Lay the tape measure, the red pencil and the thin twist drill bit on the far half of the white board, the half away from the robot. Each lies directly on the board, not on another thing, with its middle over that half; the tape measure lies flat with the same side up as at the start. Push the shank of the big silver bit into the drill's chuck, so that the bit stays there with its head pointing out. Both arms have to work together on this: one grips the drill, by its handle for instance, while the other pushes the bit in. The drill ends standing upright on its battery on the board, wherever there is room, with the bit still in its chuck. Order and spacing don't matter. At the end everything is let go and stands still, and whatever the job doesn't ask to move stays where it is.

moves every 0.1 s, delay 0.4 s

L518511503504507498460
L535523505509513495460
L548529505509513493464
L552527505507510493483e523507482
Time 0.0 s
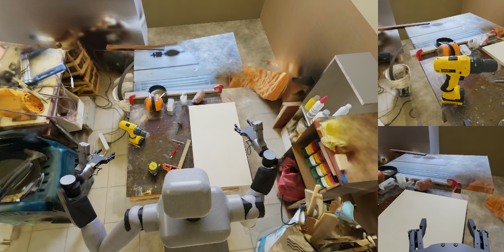C561 R569770403465527590593503536071e569797281 L388766359525555580595500470071e402775244

L557523505506508494493e520502481
L557525502504507496500
L558522503504506496500
L558521504503506496500
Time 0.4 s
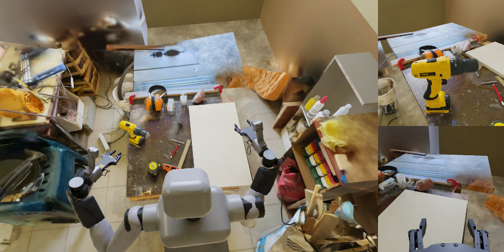C561 R569770403465527590593503536071e569797281 L404774362542542581589499455024e410780242

L558521505502505496500
L558521505502504496500
L558522505501504497500
L558523506499503498500
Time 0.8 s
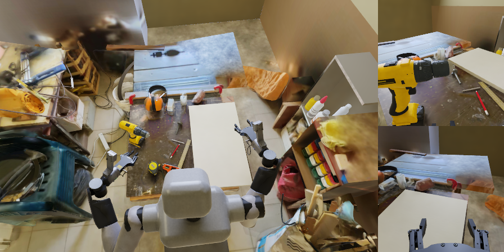C561 R569770403465527590593503536071e569797281 L426784364550535579585497447023e419782237

L555522507497502500500
L553521508496501501500
L544519508494500502500
L536517507493500502500
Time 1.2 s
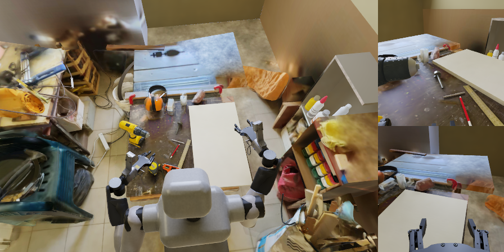C561 R569770403465527590593503536071e569797281 L448794367554533577583496444023e426785237

L520508505496500501500
L508501502
hold
hold
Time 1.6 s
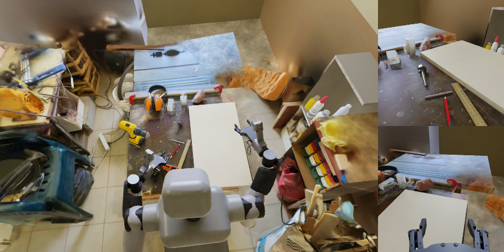C561 R569770403465527590593503536071e569797281 L465803370552542574583494445023e430788239

hold
L508509511500501500500
L517518522500502500500
L518518523
L514515518
L510512513
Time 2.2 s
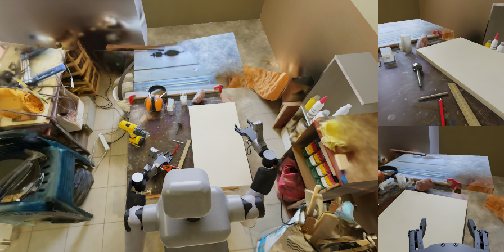C561 R569770403465527590593503536071e569797281 L468805372552543574583493445023e431790243

L508510510
L504508506
L502507502
L500504500500500500478
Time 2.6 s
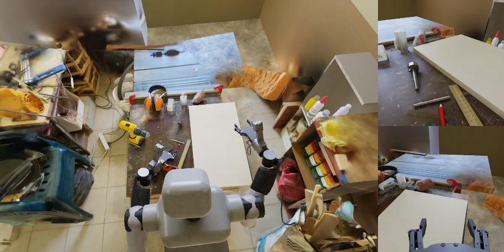C561 R569770403465527590593503536071e569797281 L473811380553543573582493444023e433793250

L500504500500500500478
L500503499500501500489
L500502499500501500495
L500502499499500500495
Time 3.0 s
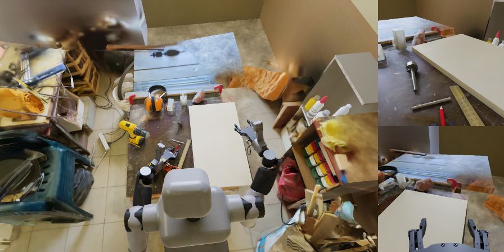C561 R569770403465527590593503536071e569797281 L474813381553542573582494444012e434794251

L500502499499500500495
L499494499
L500486499
L500472501
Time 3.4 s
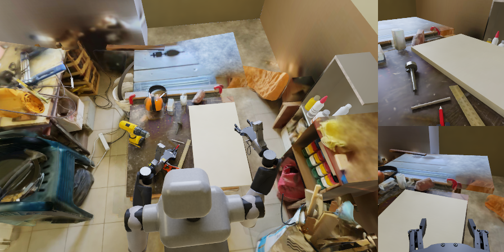C561 R569770403465527590593503536071e569797281 L475814381554542573582494443007e434794252

L500462502
L499472502
L500487502
L500497501
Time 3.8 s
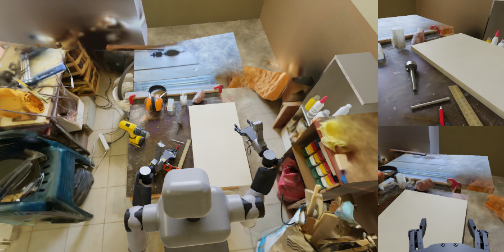C561 R569770403465527590593503536071e569797281 L475810381554544572582492443007e433794252

L500497500
L500497500
L500497500
L500498500
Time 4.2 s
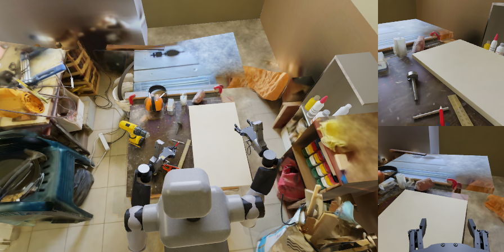C561 R569770403465527590593503536071e569797281 L475803381554543573582493443006e433794254

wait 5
L511492507
L522484514500499501495
L539479521
L549479524501502499495
L555485525501504499495
L556490526501505499495
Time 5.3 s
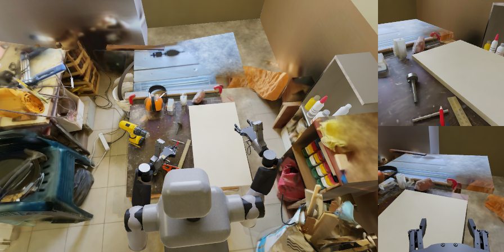C561 R569770403465527590593503536071e569797281 L478801383553544573583494444006e435795258

L558495525500506499495e514499543
L557497525500507499495e511496544
L557501523500508500495
L558503523500508500495
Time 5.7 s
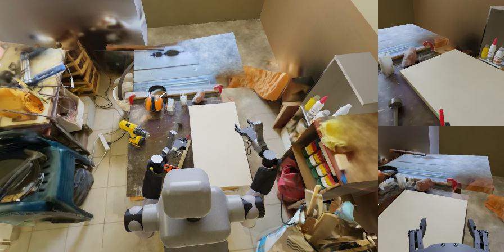C561 R569770403465527590593503536071e569797281 L498795393556542572581494441006e443797273

L558506522499509500495
L558507521499510499495e509485545
L558510519500512499495e504481547
L555514519501513502495
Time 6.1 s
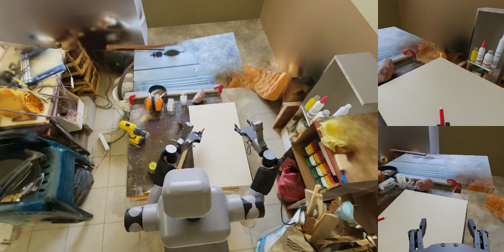C561 R569770403465527590593503536071e569797281 L520796403563542565574492433006e448795289

L550516514500514502495
L546515510501515502495
L529516505501511502495e501477532
L515515501501508503495e495483523
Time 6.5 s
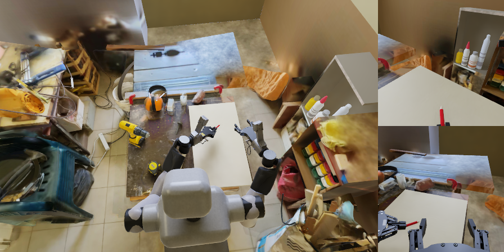C561 R569770403465527590593503536071e569797281 L542800411573541554562491422006e453788305

L503516501501504503495
L500514501
L500509500500500501514
L501504499500500501512e497498503
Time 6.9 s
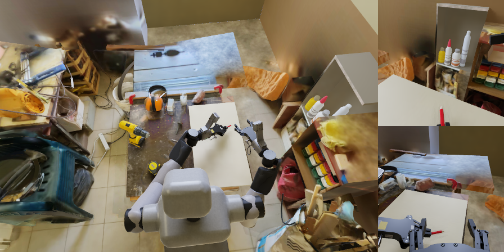C561 R569770403465527590593503536071e569797281 L556805413581541542549492413006e456781317

L502501499500501500509e497498503
hold
L499502500
hold
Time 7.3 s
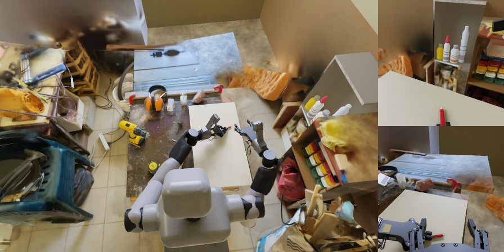C561 R569770403465527590593503536071e569797281 L556808413581542541548492413016e455779319

hold
hold
hold
hold
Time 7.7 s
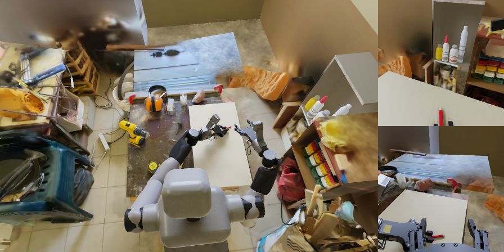C561 R569770403465527590593503536071e570797281 L556808413581542541547493412017e454779319

hold
R503493489498490502500 L485492494500498500540
R507486477496480504500 L470484489501497500540
R514486474494479503500 L454482486502496499540
R510487475493479503500 L446484485503495498522
R501490474491479503500e558468496 L440487484503495498511e451513470
R495493473490480502500e555463494 L440488484503495498500e452509469
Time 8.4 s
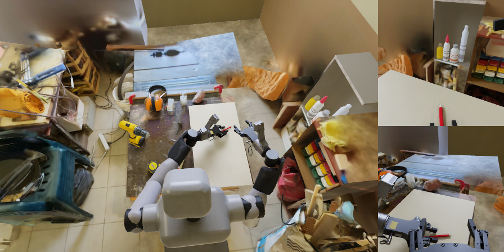C561 R568767398450527582586507550071e578794281 L550806411580542542549494413048e449782316

R485501471487479499500 L439490485503495499500
R475502470487479499500 L440491484503496498500
R463505470487480497500 L440492485504496498500
R455511469486480495500e529466506 L439492486504496498500
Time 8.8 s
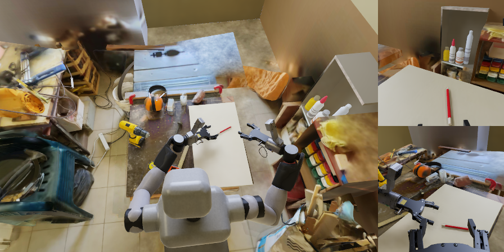C561 R568761386426531559566518573071e598783282 L528800404578538549555496416070e432787305

R446512470488482495500 L439493485503497498500
R443514473489485494500 L438493486504497498500e472493460
R439513475492487495500e507488521 L438494486504496498500e475492460
R439512478494489494500e504491525 L438495487504496498500
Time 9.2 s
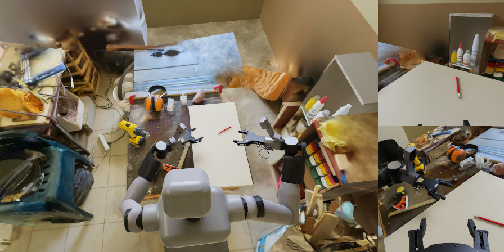C561 R553762374413540529542532585071e611771284 L504796398577533555559498419070e416787291

R441516478494491493500 L438496487504497498500
R439514480496492494500 L437496487504496499500
R437513482498493496500 L437497487504496499500
R437513482499494496500 L437498487504496499500e489487471
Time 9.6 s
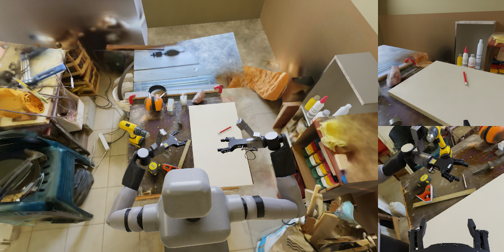C561 R530769364413550507531541586071e614767291 L480792392576527560562500421070e405784276

R440516483499496494500e491490539 L436500489504496499500e493489474
R440517484501497494500e482497541 L436499490504496499500
R440517485503498494500 L435499490504495500500
R439517484504499495500 L436499491505495500500
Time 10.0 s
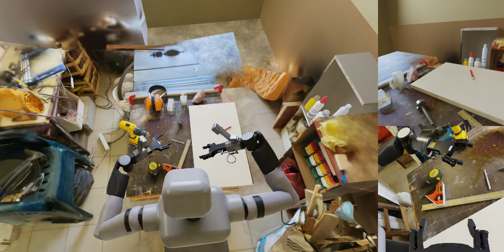C561 R506776358417556498528544585071e609768304 L456790387574520564565504424070e397777264

R437517483506500495500e452523528 L436500492505495500500
R437518483507502495500e448520525 L435500493505494500500
R440518484511505494500 L437501495505493500500e502501498
R444520486514507494500 L440502497505492501500e501502502
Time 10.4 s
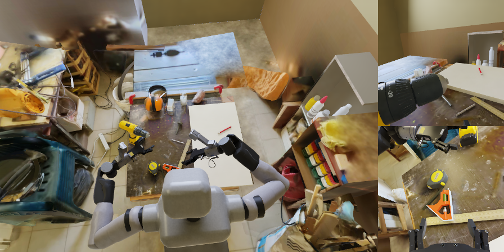C561 R483785353423564501533539586071e598771317 L432788382571514569569508428070e394773257

R453517485516507494500e452512510 L450502500505492502500
R462517486517508493500e457506510 L458502502505493502500
R479510491511504495500 L476501502503496501500
R491504492 L491499502
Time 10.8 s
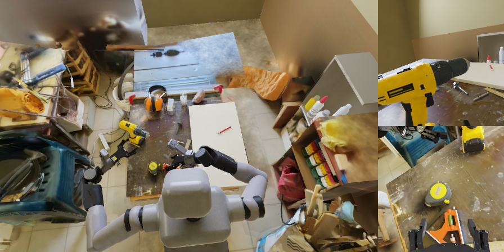C561 R460793350431569520545520587071e579779324 L407789380565509575574513434070e394772255

hold
hold
hold
hold
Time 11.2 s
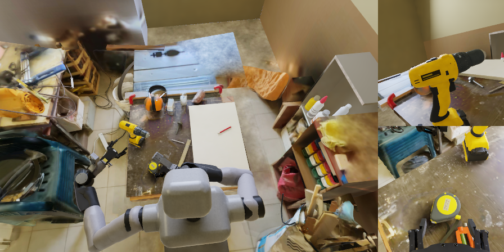C561 R451797346437569534551504586071e566782326 L397789380560507579578517440070e394772256

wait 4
R490510505
R480521510
R479525511
R481521510e490492511
R485517508e492492511
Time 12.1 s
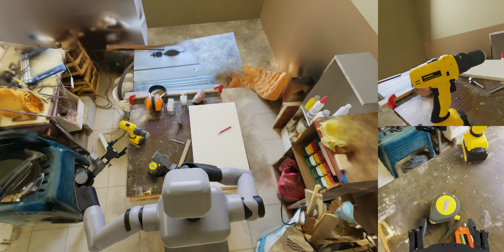C561 R449798348437569535552504586071e565782327 L397789380560507580578517440070e394772256

R488514508
R490512505
R491510504
R495506502
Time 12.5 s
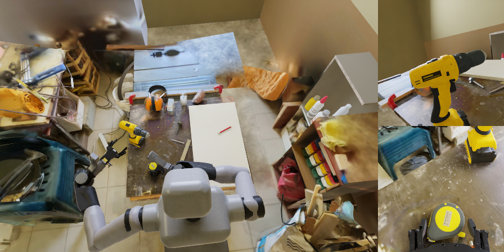C561 R441807352437569535552504586071e561780329 L397789381560507580578517440070e394772256

R498503501
R499501500500500500460
R499500500500500500460
R500500500500500500460
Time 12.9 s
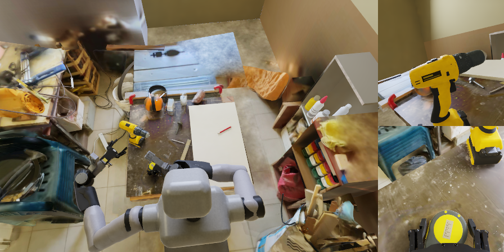C561 R438811353437569535552504586071e559779331 L397789381560507580578517440070e394772256

R500500500500500500460
R500500500500500500460
R500492500
R500484500
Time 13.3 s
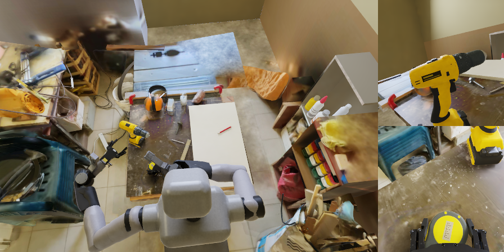C561 R438811353437569535552504586065e559779331 L397789381560507580578517440070e394772256

R499470499
R497461498
R496471498e496492508
R497486498e500494507
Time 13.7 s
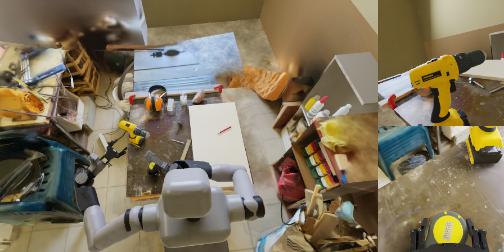C561 R439809354438570535552504585065e558779331 L397789381560507580578517440070e394772256

R499496499
R500498499
R499497498
R499497498
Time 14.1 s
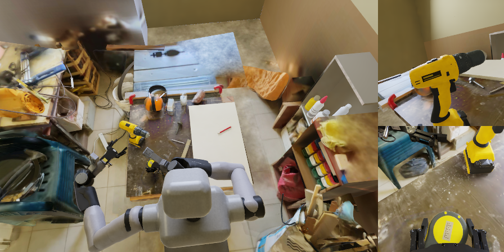C561 R438800354437570535552504585065e556778333 L397789380560507580578517440070e394772256

R499498498
R499499499
hold
hold
hold
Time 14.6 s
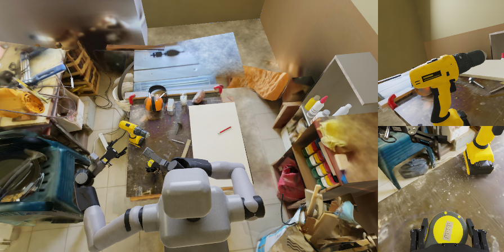C561 R438800354437570535552504585065e557777334 L397789381560507580578517440070e394772256

R511494511501500501490
R522489522502500502490
R535487538502501501490
R541487544502501501490
R546488550502503501490
R548491550502503500490e546471506
R548493550e543470503
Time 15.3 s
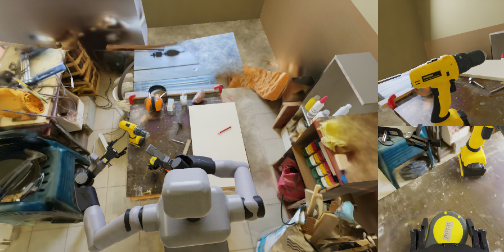C561 R445796360435568534550505586065e565773335 L397789381560507580578517440070e394772256

R549494552502503499490
R550497555501504499490
R550498554500504499490
R551500555500504499490
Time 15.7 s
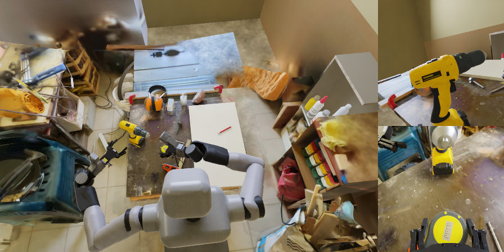C561 R461792377434566535550504586065e581764337 L397789381560507580578517440070e394772256

R551500554500504499490
R552503553500504499490
R551503553500504499490
R551505552499505499490
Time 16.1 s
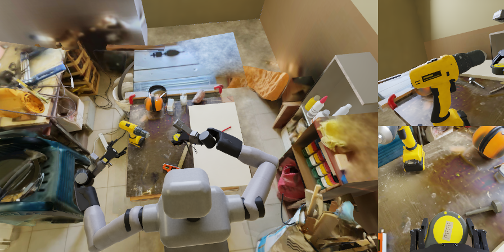C561 R479791396434566537552504585065e593755336 L397789381560507580578517440070e394772256

R551505552500505499490e502494501
R551508551500505498490e498497503
R550510550499506499490
R547512548498506499490
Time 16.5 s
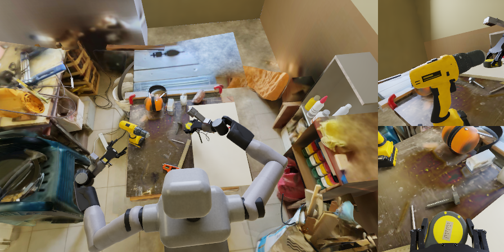C561 R497792415436566538554504584065e598749335 L397789381560507580578517440070e394772256

R547515547498506499490
R538515540499506499490
R532516532499507499490
R520514520499505499490
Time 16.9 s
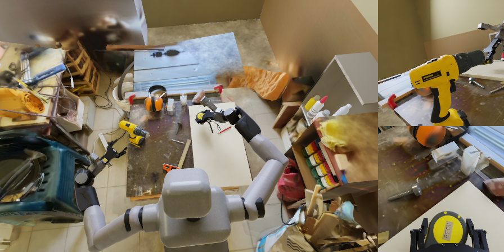C561 R515796433439568541558504581065e597747337 L397789381560507580578517440070e394772256

R516514514500504499490
R508513507
R506515503
R504512501499501500514
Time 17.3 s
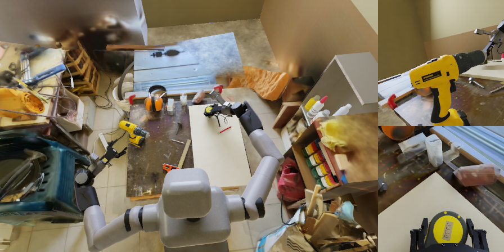C561 R527801446443569544564504577065e592746341 L397789381560507580578517440070e394772256

R504506501499501500507
R504503501499501500506
R504503501
R504502501
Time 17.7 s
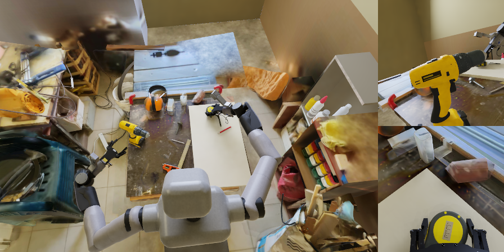C561 R528805447443569545564504576066e590747342 L397789381560507580578517440070e394772256

R504502501
R504502501
R503501501
hold
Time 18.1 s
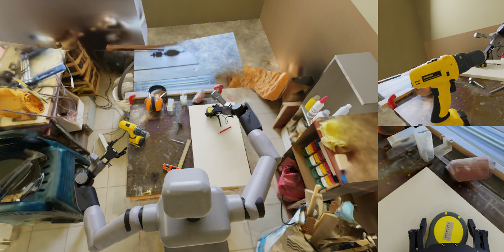C561 R528805447443569545564504576070e590747342 L397789381560507580578517440070e394772256

hold
hold
R509490493
R517479486
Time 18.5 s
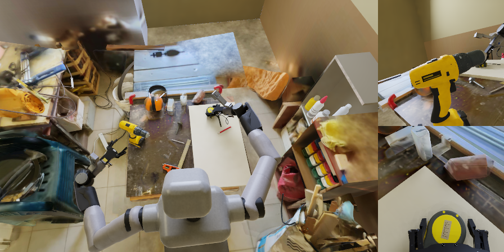C561 R529806448443569545565504576071e592747341 L397789381560507580578517440070e394772256

R509471475501496500460
R497470466502493500460
R479477458502490500463
R469484455502489500482
R460493452502488501493
R458498454502489501500e507511489
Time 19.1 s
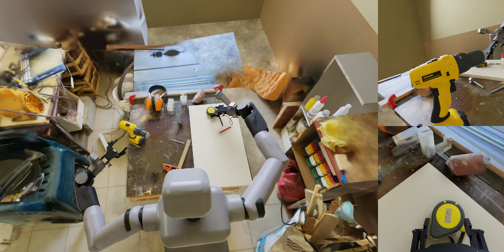C561 R532797439442569543562504578040e599744336 L397789381560507580578517440070e394772256

R456503455502489501500e502514492
R455505456501489501500
R455509456501490501500
R453510457502490501500
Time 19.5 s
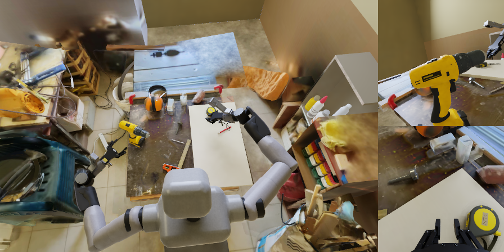C561 R519793422436568536551501586022e605744331 L397789381560507580578517440070e394772256

R453515456501491501500
R455516458502491501500
R462518464501493501500e489521499
R468517469501495501500e489521498
